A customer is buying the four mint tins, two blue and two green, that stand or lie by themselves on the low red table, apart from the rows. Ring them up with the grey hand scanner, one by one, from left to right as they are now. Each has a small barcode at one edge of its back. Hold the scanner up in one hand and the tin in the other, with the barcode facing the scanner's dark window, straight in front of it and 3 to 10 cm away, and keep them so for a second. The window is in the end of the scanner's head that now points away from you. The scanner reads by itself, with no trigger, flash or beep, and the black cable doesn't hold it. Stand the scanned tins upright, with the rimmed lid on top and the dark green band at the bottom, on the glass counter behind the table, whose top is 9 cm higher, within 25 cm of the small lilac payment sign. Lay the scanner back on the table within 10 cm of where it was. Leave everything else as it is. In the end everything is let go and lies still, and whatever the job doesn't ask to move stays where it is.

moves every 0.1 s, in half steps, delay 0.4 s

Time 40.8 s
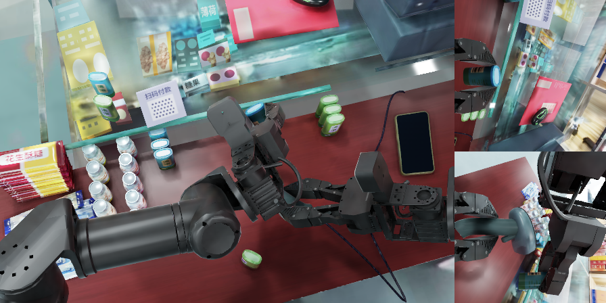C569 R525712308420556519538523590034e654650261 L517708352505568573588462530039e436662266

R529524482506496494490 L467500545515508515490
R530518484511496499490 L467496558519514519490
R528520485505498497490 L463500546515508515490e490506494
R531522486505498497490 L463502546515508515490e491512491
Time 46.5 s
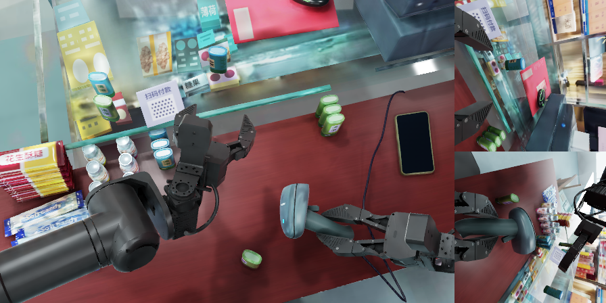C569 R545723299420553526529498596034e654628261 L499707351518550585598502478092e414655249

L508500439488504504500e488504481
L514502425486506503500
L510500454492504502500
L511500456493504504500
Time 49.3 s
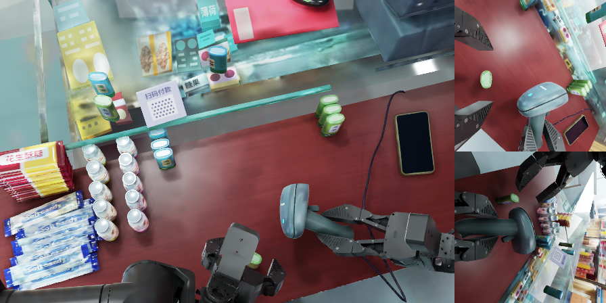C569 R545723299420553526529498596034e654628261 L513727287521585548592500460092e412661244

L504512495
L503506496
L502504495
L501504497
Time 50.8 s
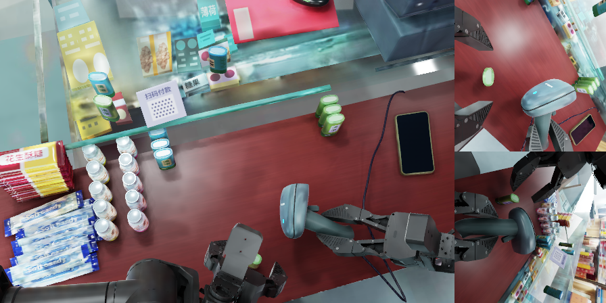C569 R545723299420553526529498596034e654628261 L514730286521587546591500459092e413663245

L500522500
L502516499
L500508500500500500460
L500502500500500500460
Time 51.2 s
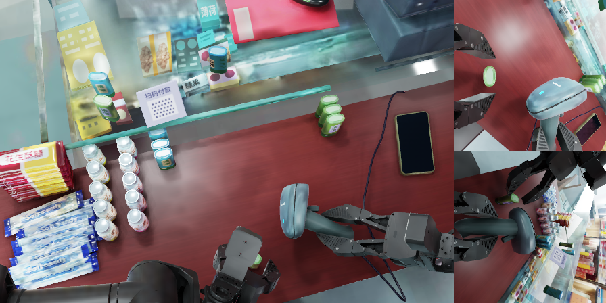C569 R545723299420553526529498596034e654628261 L514736286522587545590500457064e413665244

L501498502502500499460
L501498502502500499461
L500500500500500500461
L500500500500500500461
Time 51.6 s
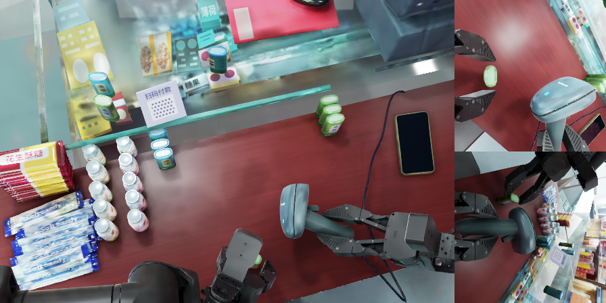C569 R545723299420553526529498596034e654628261 L514738286521587545590500457039e414666244

L497478508
L495456516
L488438554501490493490
L481434580500478487490
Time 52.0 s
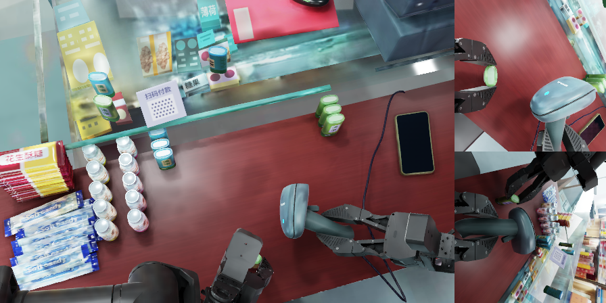C569 R545723299420553526529498596034e654628261 L514738286522587545590500457039e413665244

L481446589502474487490e495496496
L490458580502476487490e503508501
L494472566498478488490
L501472567498478488490
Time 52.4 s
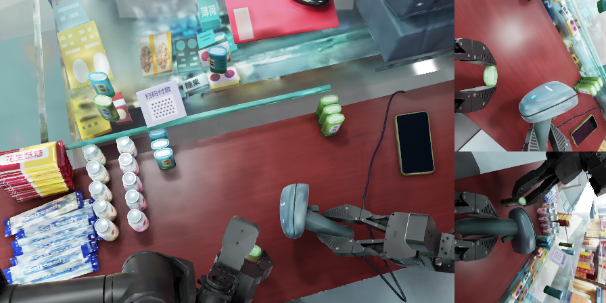C569 R545723299420553526529498596034e654628261 L513731291523587544592496460039e413662245

L508470571500478487490
L509472568501478488490
L517474566498478488490
L526474563497478486490
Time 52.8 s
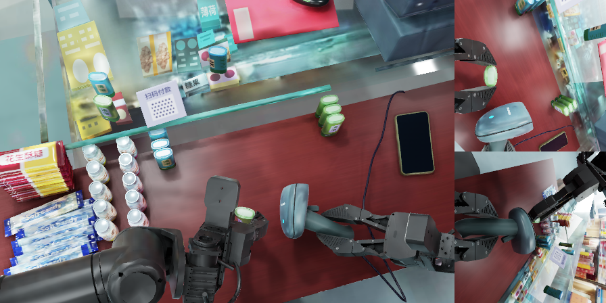C569 R545723299420553526529498596034e654628261 L511723305523585547596487477039e413661245

L527474560498478488490e536522531
L535476554499478489490e545526533
L547476550498478488490
L547476543498480488490
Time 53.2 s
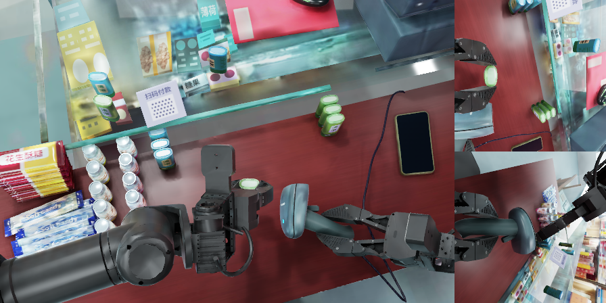C569 R545723299420553526529498596034e654628261 L514718319523584549597478492039e417662250

L526486527498488492490
L523490517498488492490
L527488517500486491490
L533488516500488491490
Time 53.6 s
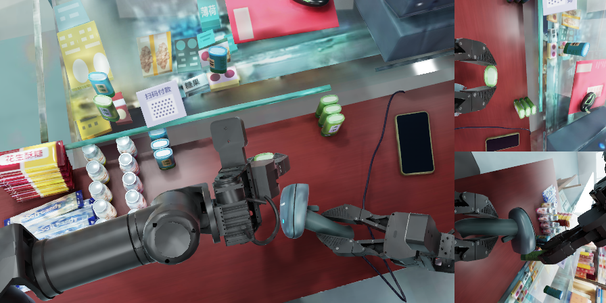C569 R545723299420553526529498596034e654628261 L521713329522583551595470508039e426666257

L524490515499488494490
L518492513499490494490
L513494507500494496490e510488511
L509496504498494496490e508484511
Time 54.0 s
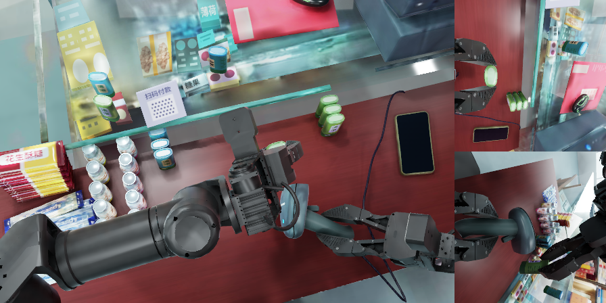C569 R545723299420553526529498596034e654628261 L527711333522582553592464517039e432668261

L512492505501492497490
L514494504500492496490
L512498505500492496490
L512496505499490494490
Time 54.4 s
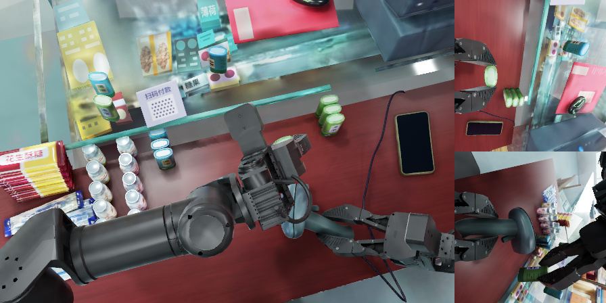C569 R545723299420553526529498596034e654628261 L530710335522582553589461523039e436668263

L511496503500492496490e512488510
L505496502e505484509
L503496501
L503498501
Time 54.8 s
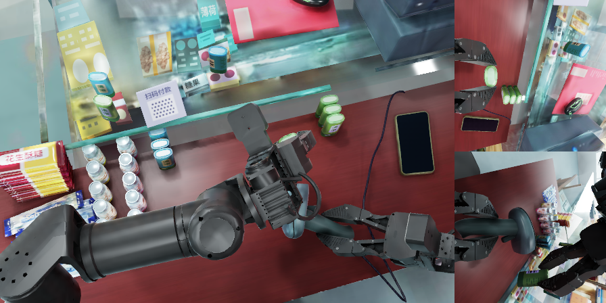C569 R545723299420553526529498596034e654628261 L532709336521581554586458528039e438668265

hold
hold
hold
hold
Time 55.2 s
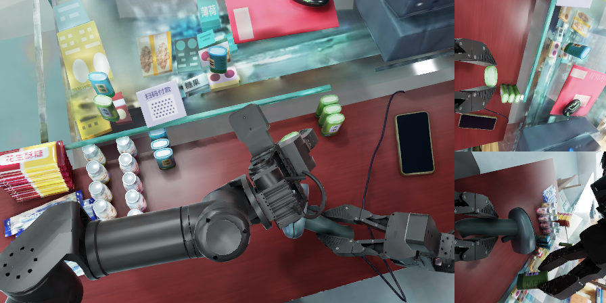C569 R545723299420553526529498596034e654628261 L533708336521581555585457531039e439667266

hold
hold
hold
hold
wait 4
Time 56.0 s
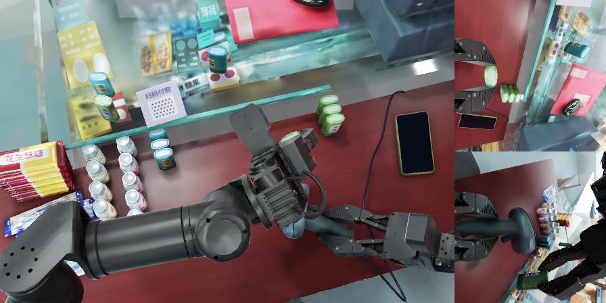C569 R545723299420553526529498596034e654628261 L533708336521581555585457531039e439667266

hold
hold
hold
R492502497500490496490 L489494517499510507490
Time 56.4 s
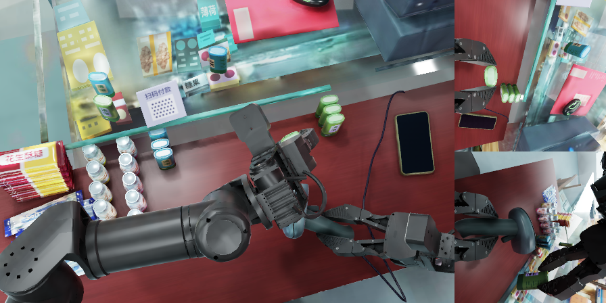C569 R545723299420553526529498596034e654628261 L533708336521581555585457531039e439667266

R485504497499482489490 L478490534501520515490
R477504517500480487490 L455482556504520516490
R473504530500480487490 L446486560502520517490
R476502535502484490490 L449488554503514514490
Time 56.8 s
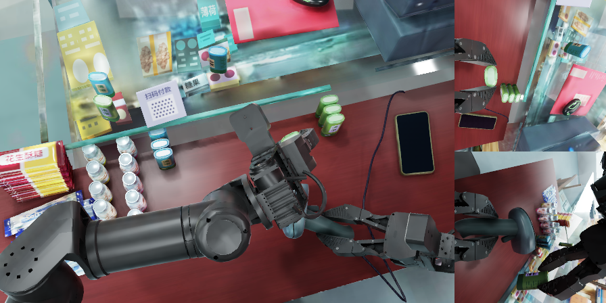C569 R545724298420555523526498596034e654629261 L534709336522582553587459527039e439665266

R478508536502486490490 L448490552503514514490
R480516535499482489490 L446496549502520517490
R480512535501486493490 L445494550501514515490
R482514534501488493490 L445496550501514515490
